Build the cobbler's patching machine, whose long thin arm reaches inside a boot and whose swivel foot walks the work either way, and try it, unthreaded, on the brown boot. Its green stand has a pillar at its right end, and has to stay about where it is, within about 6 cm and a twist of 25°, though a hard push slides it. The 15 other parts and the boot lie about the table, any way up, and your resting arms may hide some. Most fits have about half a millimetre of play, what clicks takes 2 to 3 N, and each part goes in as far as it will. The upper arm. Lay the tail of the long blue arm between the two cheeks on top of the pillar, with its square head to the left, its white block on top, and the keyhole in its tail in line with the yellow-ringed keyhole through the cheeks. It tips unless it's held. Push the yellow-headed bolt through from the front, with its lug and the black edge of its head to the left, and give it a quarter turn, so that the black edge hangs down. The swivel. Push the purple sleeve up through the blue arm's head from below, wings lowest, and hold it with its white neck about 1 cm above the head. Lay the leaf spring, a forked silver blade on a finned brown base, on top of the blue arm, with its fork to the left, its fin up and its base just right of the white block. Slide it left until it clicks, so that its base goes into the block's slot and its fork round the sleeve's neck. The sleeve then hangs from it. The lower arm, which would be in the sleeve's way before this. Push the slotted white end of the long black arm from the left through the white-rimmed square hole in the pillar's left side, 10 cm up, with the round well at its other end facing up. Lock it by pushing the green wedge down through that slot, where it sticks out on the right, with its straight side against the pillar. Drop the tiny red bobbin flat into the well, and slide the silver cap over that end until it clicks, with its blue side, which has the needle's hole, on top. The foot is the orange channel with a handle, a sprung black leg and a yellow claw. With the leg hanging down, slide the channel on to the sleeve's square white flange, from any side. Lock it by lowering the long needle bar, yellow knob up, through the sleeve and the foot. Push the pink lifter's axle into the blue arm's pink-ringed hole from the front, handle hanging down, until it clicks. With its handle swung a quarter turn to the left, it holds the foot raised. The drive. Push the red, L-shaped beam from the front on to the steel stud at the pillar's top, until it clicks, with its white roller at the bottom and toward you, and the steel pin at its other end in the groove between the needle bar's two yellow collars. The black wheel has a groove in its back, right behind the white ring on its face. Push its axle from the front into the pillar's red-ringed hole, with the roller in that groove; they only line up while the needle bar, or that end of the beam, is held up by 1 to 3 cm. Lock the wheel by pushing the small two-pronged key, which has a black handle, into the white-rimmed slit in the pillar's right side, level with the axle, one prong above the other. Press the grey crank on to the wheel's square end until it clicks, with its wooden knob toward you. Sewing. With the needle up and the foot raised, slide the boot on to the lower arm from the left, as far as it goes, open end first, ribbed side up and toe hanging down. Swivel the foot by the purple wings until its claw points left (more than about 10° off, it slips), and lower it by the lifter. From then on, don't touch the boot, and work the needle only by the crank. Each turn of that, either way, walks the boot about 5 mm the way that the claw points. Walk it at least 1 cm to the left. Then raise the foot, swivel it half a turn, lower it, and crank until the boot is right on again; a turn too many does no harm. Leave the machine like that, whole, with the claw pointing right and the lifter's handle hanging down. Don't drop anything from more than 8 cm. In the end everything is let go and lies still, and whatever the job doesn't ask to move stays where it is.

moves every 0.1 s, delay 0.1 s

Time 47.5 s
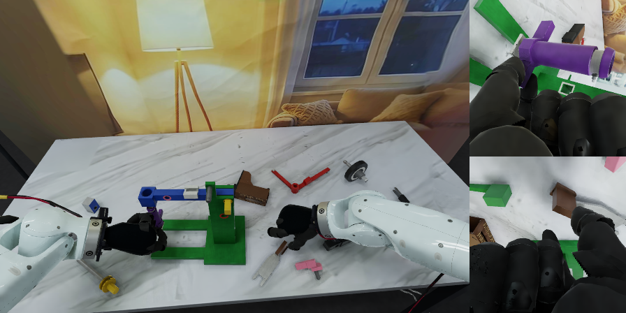C544 R531660337472592471571499430027e611580270 L447651337507587549599489506007e388591241

L501498502
hold
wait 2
L501493502501497500496
L502487502501494500496
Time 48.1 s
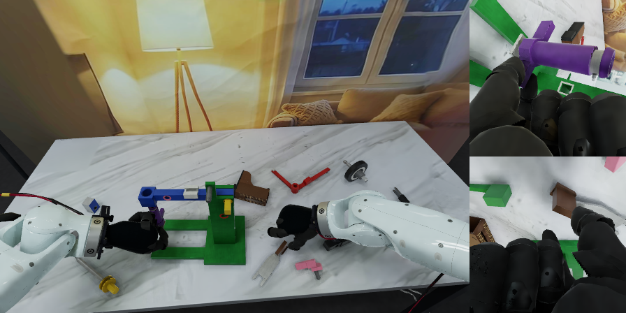C544 R531660337472592471571499430027e611580270 L447650338506587550599489507007e388591241

L501486500501495500496
L500490499
L499493500
L499493501
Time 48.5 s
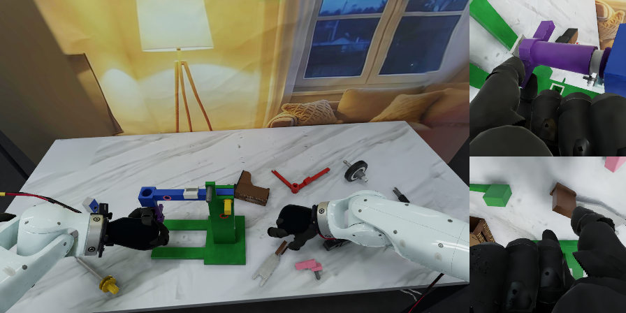C544 R531660337472592471571499430027e611580270 L448646338504586550599489511007e387590240

L499495501
L499497501
hold
hold
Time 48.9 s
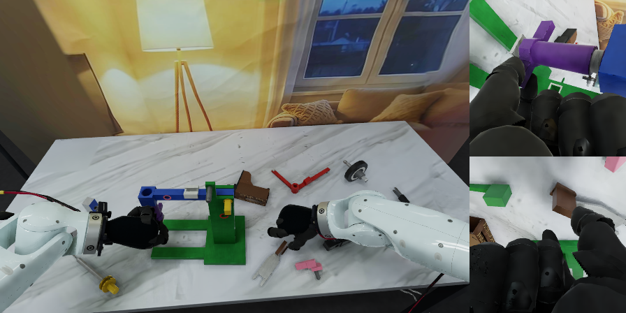C544 R531660337472592471571499430027e611580270 L448645338504586550599489511007e386590240

hold
hold
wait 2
L500494500
L500489500
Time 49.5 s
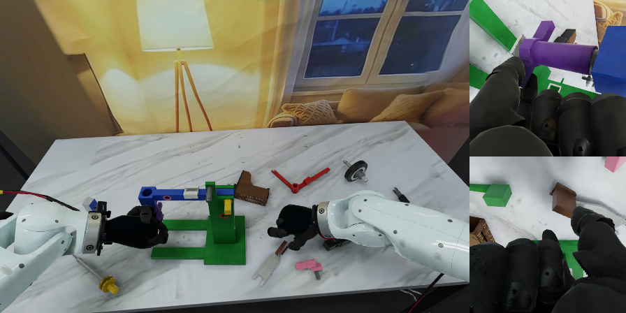C544 R531660337472592471571499430027e611580270 L448644338504586551599489511007e386589240

L499486500
L499486500
L500486500
L500486500
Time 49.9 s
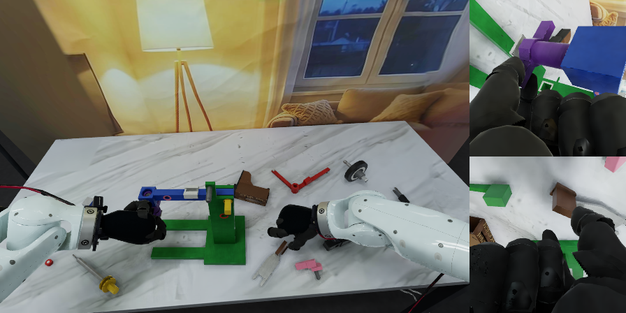C544 R531660337472592471571499430027e611580270 L447638338504586551599489511007e385587239

L500486500
L500486500
L500489500
L500492500
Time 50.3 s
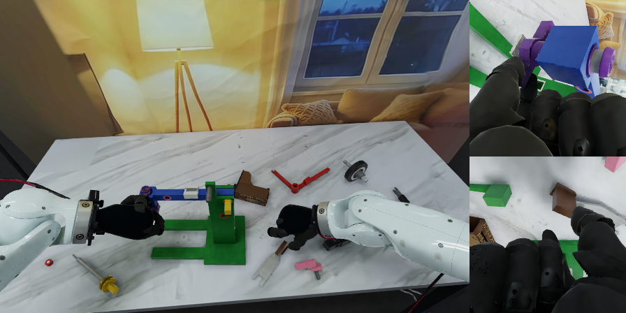C544 R531660337472592471571499430027e611580270 L447633338504586551599489511007e384586239

L500496500
hold
hold
hold
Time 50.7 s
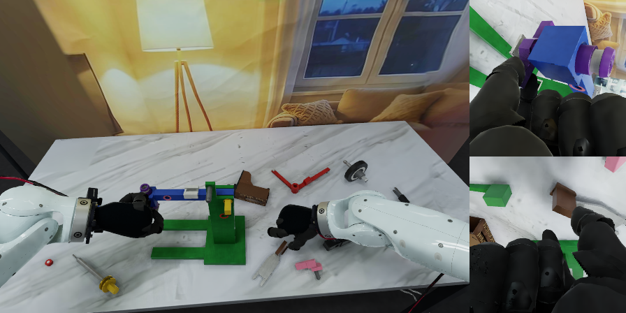C544 R531660337472592471571499430027e611581270 L447632338504586551599489511006e383585239

R498507497501500502500
R495515495502499504500
R496519492
R496518493
R496515495
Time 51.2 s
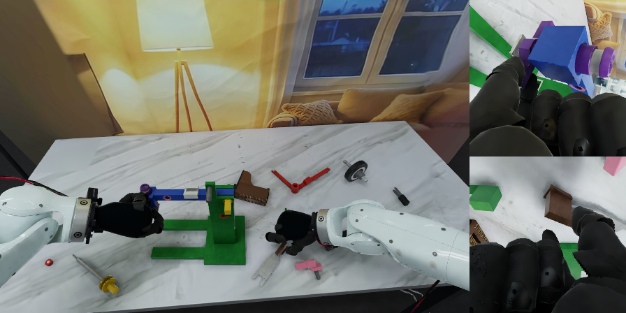C544 R529665335469591473572503430027e610583270 L447632338504586551599489511006e383585239

R496514495
R496509495500499500485
R495505494500499500485
R496502496500500500489
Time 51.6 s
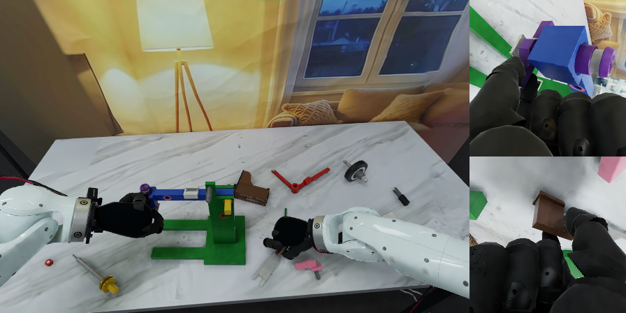C544 R528669334469591473572503431013e609585270 L447632338504586551599489511006e383585239

R497502496
R498501498500500500492
R499501498500500500494
R499501498500500500495
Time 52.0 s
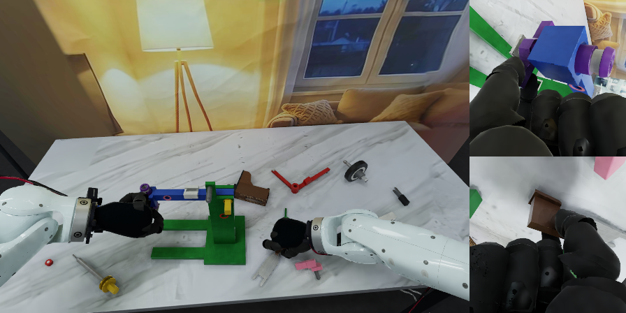C544 R527669333469591473572504430009e609585270 L447632338504586551599489511006e383585239

R500501498500500500495
hold
R501486499
R501472499
R494456503500503500495
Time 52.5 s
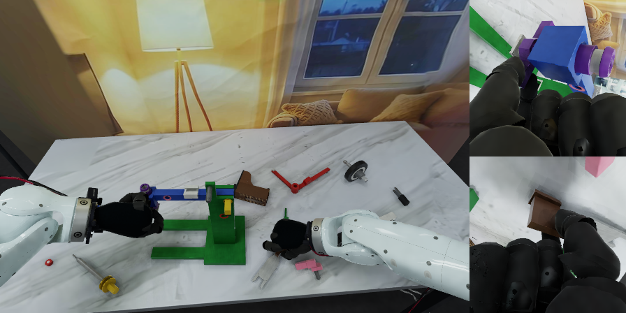C544 R527667332469591472572502430009e610584269 L447632338504586551599489511006e383585239

R487449503501505501495
R478445501502508502495
R475446499501510502495
R471446498501511502495
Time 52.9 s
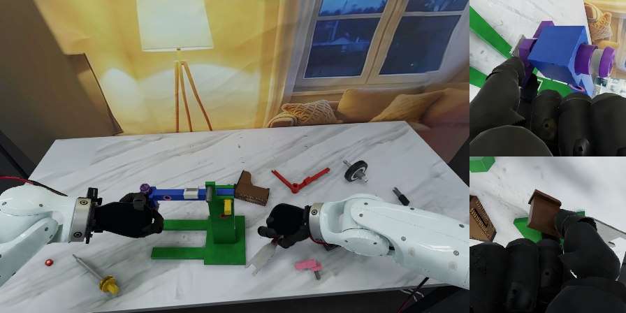C544 R520646331466590475563502422009e614578268 L447632338504586551599489511006e383585239

R472446499501511502495
R471445497501510502495
R470445498501510502495
R469444497501511503495e486508517
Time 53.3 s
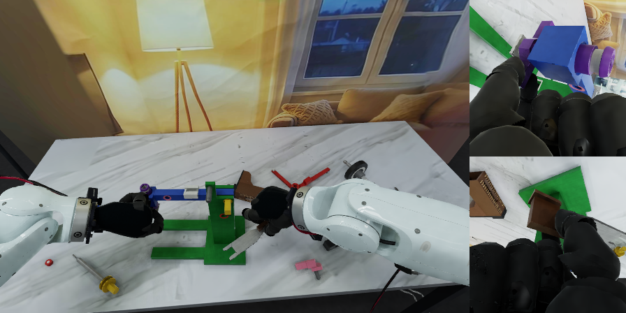C544 R510626330461590480548501412009e612578271 L447632338504586551599489511006e383585239

R469444498501511503495e482509522
R469445497501510503495
R469444497501510502495
R467446502502512502495
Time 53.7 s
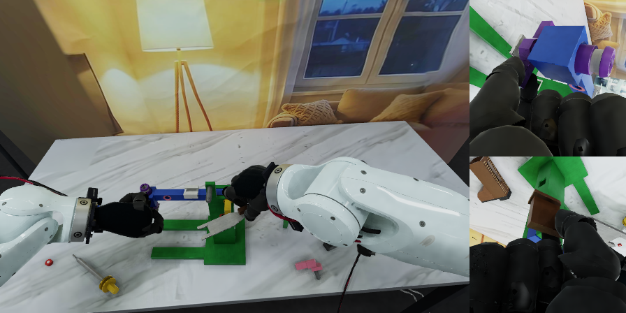C544 R500607328457589486532501405008e602579281 L447632338504586551599489511006e383585239

R464448507502513503495
R466468516501512503495
R469484524501512502495
R474495525500512501495
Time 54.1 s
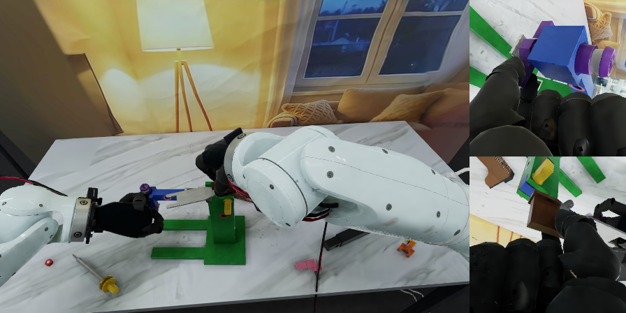C544 R488594332453588495515502401008e589577294 L447632338504586551599489511006e383585239

R475499526500511501495e462505516
R477505528500511501495e462511510
R478509525498510502495
R487506515499506501495
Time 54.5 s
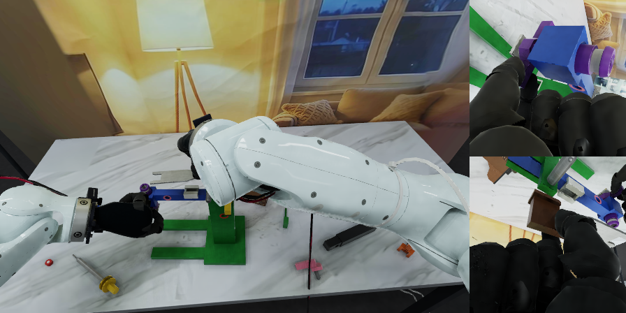C544 R477595343451587503498502400008e574578299 L447632338504586551599489511006e383585239

R494511507
R498515504e493521491
R499519502e492525489
R498517500498501501495
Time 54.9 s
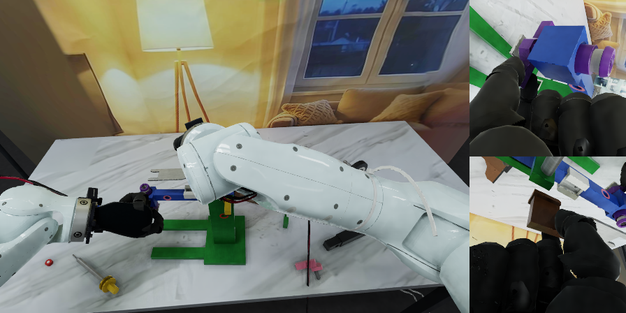C544 R476600345452587504496503400008e570582298 L447632338504586551599489511006e383585239

R498508501
R499506501
R499506501e493516491
R500508500e493519489
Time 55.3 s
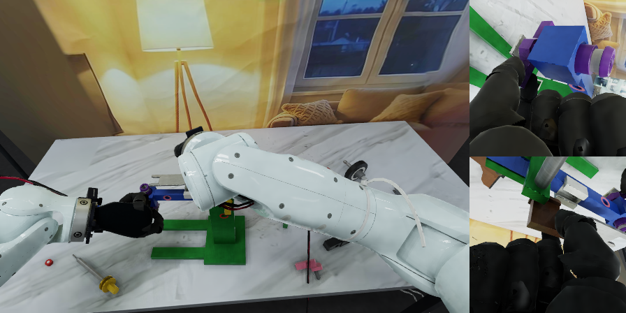C544 R476603346452588505495503400008e568587296 L447632338504586551599489511006e383585239

R499509498
R500508500
R500506501
R501504501e495511492
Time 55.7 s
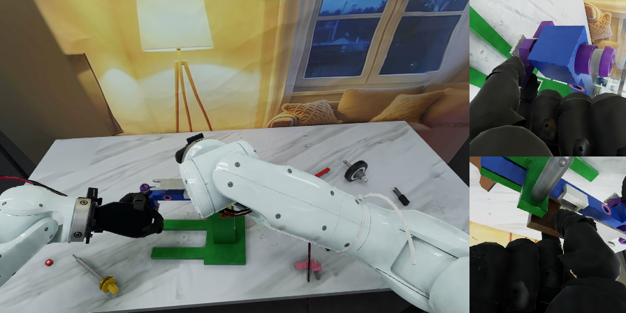C544 R475606345451587504495502400008e567591293 L447632338504586551599489511006e383585239

R501502501e495510493
hold
hold
hold
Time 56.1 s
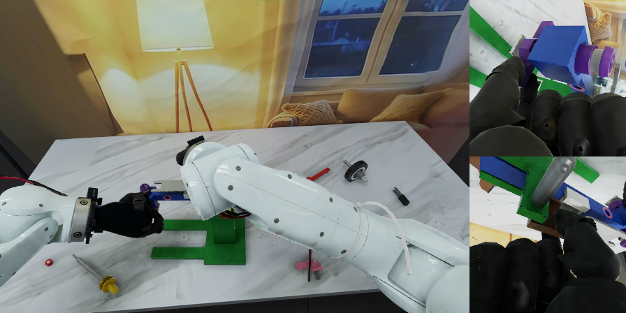C544 R476607345451587504495502400008e566594291 L447632338504586551599489511006e383585239

hold
R500502501501501500495
R500505500502502500495
R500509499
R500510498501502499495e495513490
R501507499e493514489
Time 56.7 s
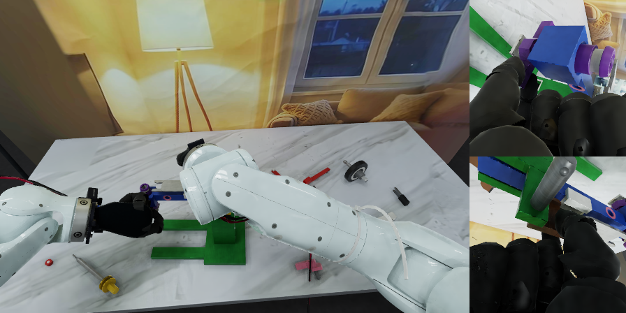C544 R476609346452587509492506400008e566595290 L447632338504586551599489511006e383585239

R499505496
hold
hold
hold
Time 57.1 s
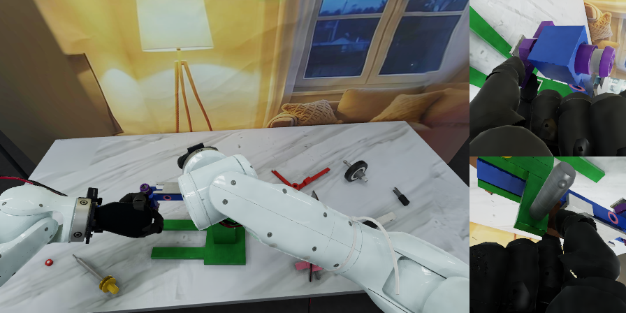C544 R476610345452587508492505400008e565598288 L447632338504586551599489511006e383585239

hold
R499500500500499501495
R498501500
R496501500
R495501500
R494500500e490506495
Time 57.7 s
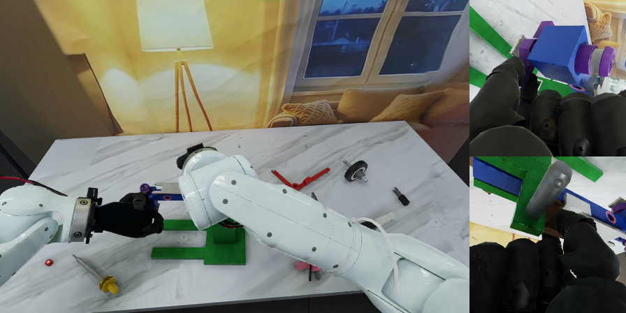C544 R475611345451587508492504400008e564599288 L447632338504586551599489511006e383585239

R494500500e489507495
R495501499
R498500500
hold
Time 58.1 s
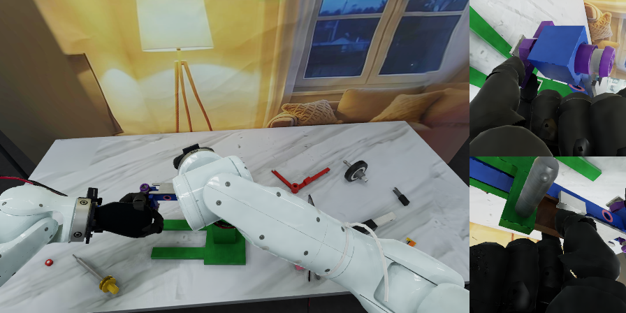C544 R474611345451587508492505400008e561600286 L447632338504586551599489511006e383585239

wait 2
R494500500
R490500500
R492500500
R493500500
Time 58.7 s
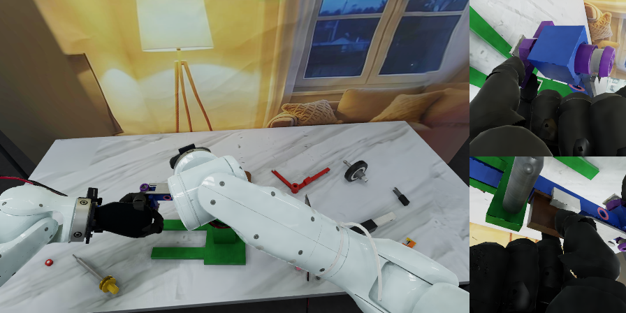C544 R471611345451587508492504400008e559600287 L447632338504586551599489511006e383585239

R492500500
R492500500e488504497
R495500500e490505496
R495499500
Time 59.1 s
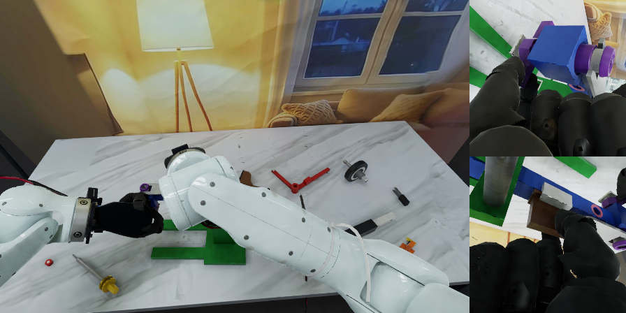C544 R469611345451587508493505400008e557601286 L447632338504586551599489511006e383585239

R495499500
R496499500
R498499500
hold
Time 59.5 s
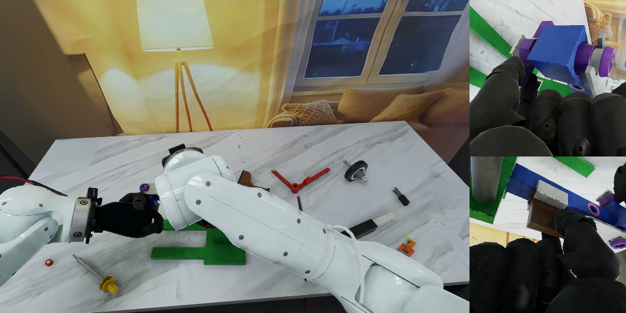C544 R467611345451587507492504400008e555601286 L447632338503586551599489511006e383585239

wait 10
R499499500500500500514 L500500500500500500514
R500500500500500500509 L500500500500500500510
R504499500500500500516 L499496502500500500516
R510501500500500500511 L498493504500500500511
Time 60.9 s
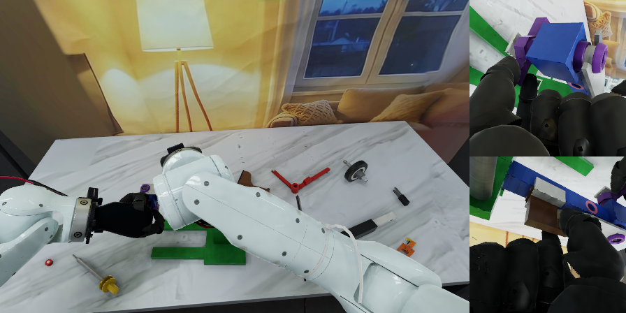C544 R467610345451587508493505400016e555601286 L448632338504586551599489511014e383585239

R516490499500501499507 L497484497500500500507
R520478498 L496477490
R522470495502500497519e512493506 L499484481498499502500
R525472491505500495519e515493506 L503493475495498502500
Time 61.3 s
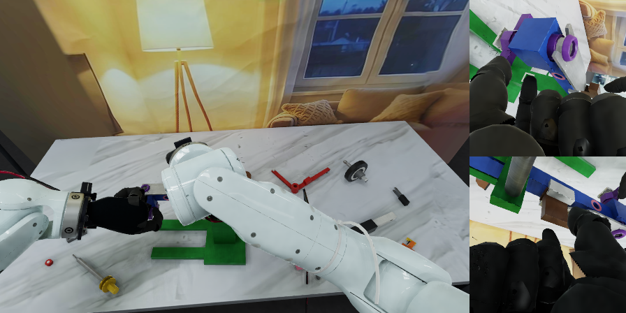C544 R473603344453588508493505400033e559599288 L448624335504586550599489511022e381581237

R523477489505500495510 L505498474495499502500
R528487491505497493500 L506504474494499502500
R535495493505495492500 L507510473493498502500
R537500494504496492500 L508512474493499502500
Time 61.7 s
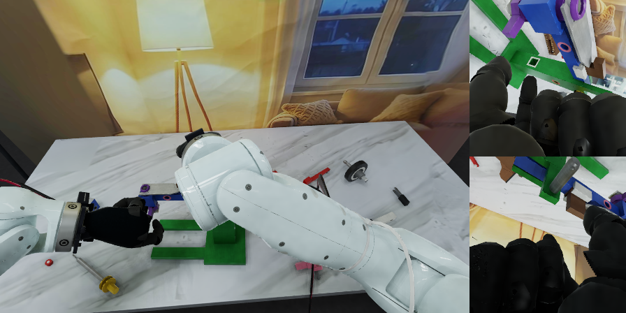C544 R482597340459590513497512401041e565597289 L451624326502590544599491514022e378576233

R536508498502496494500 L506509480494499501500
R536515502500495495500 L504507486496499501500
R539520505500496495500 L503506488497499501500
R527513504500498496500e528495489 L501504492e497493500
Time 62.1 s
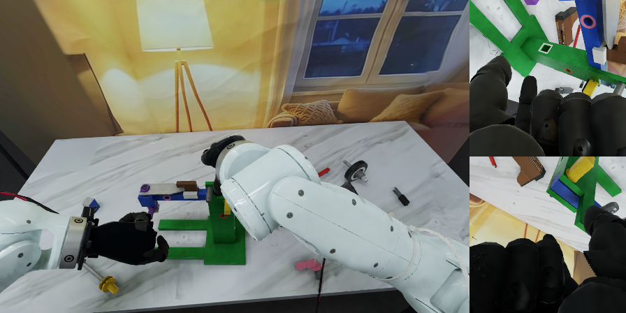C544 R495599340464593513506516401041e579597285 L454627319501593538599492515022e378575231

R526514503499497496500e528494488 L499503497e498494501
R531515504500495495500 L498503500
R539520506500496495500 L498502501
R527514503500498497500 L498501501
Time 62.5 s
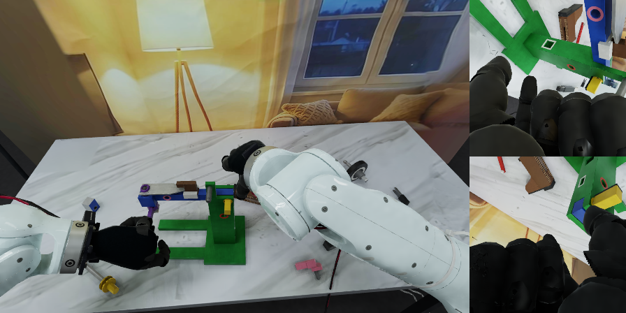C544 R506606342469594511515516402041e592595278 L455628317501593536599493515022e377573230

R527514503500498496500 L498501501
R530516503500495495500 L498501500
R539520505499495494500
R528514503499498496500
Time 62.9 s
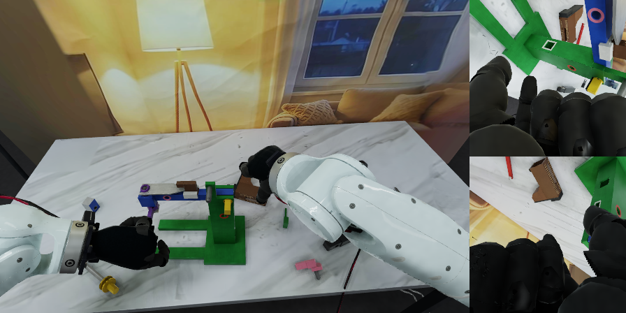C544 R516611343473596509523516404041e601592272 L454628317501593536599493516022e377573230

R528513504500498496500
R531516503500495496500
R540521505499496494500
R528515503499498496500
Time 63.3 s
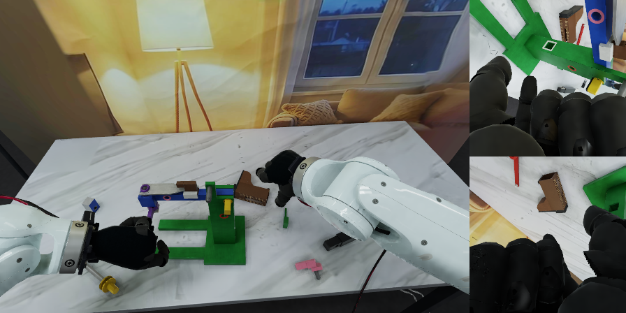C544 R526616345477597508530515406041e609587265 L454628317501593536598493516022e377573230

R527514503499498497500
R532517503499497497500
R541521504499497496500
R528515502499499498500
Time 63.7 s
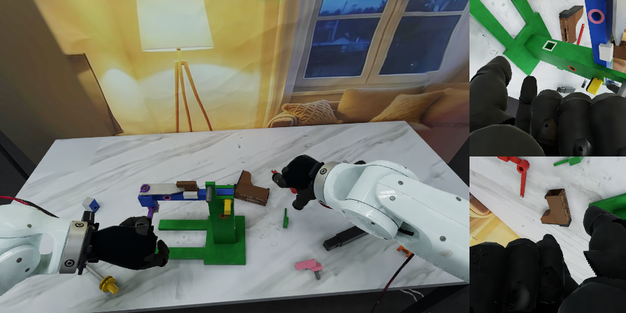C544 R535621347478597507535514407041e615583261 L454628317501593536598493516022e377573230

R527515502498500499500
R530517502498498500500
R540522504497498499500
R528515502
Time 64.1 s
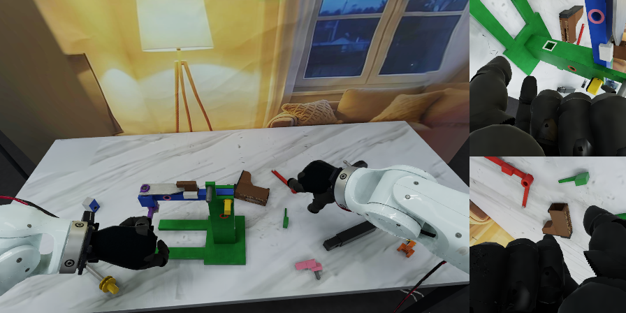C544 R546628348478597504539513409041e619578256 L454628317501593536598493516022e377573230

R528515502498501500500
R530518502497499502500
R539524503496500502500
R527515502
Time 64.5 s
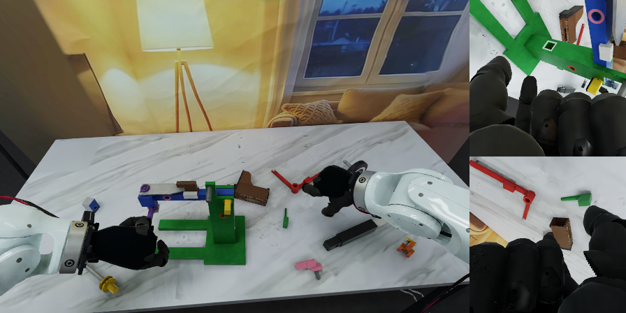C544 R556634350474597500541511409041e621575253 L454628317501593536598493516022e377573230

R527516501497501501500
R530518502496500504500
R539523503496502504500
R528516501497502501500
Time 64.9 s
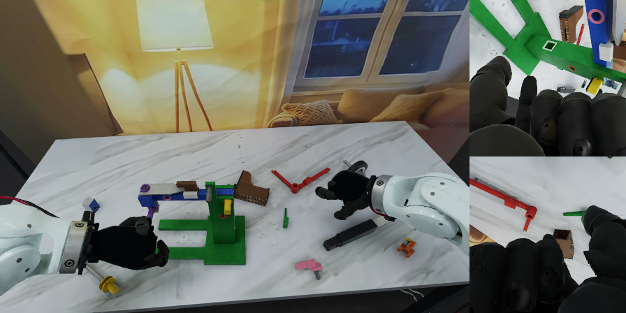C544 R564639351470595497540510409041e622574252 L454628317501593536598493516022e377573230

R527517500497501501500
R530519501496500504500
R537524502495501504500
R525515502497501502500
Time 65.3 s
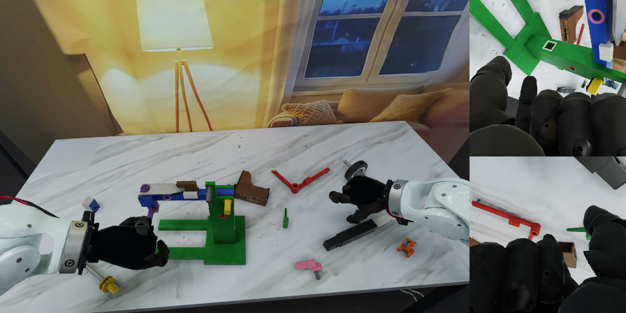C544 R575647352464593492540507409041e621575253 L454628317501593536598493516022e377573230

R525514502498501502500
R529517502497500504500
R537523503495501504500
R525515503497501502500
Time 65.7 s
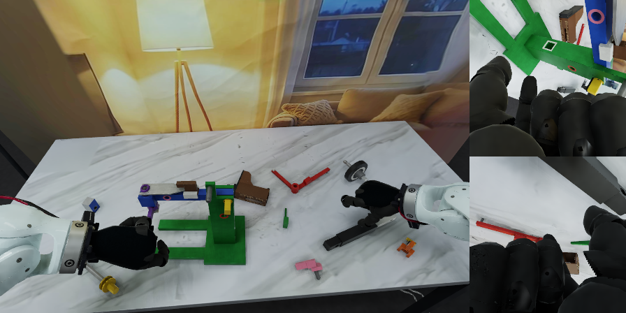C544 R583653353460591488540506409042e619578255 L454628317501593536598493516022e377573230

R522512503498501502500
R522513502498500503500
R525514502497502502500
R520511502498502501500
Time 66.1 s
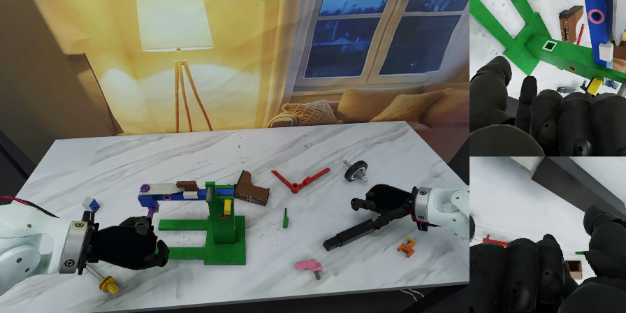C544 R591658354456588485540505409042e616582259 L454628317501593536598493516022e377573230

R516508501498501501500
R514507500
R512506501499500501500
R511505500
